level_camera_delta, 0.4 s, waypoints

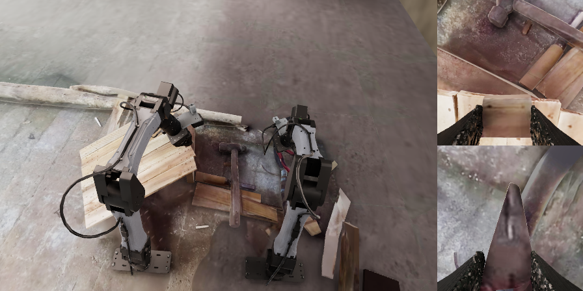R 272 891 595, -11 94 33, 95 0 33, 40. L -101 753 528, 38 91 15, 46 -4 -89, 41. Camera 977, 2 83 55, 100 -2 0

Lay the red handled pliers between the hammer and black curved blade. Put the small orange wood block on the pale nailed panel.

R484489541503517498460 L438500494503496496459
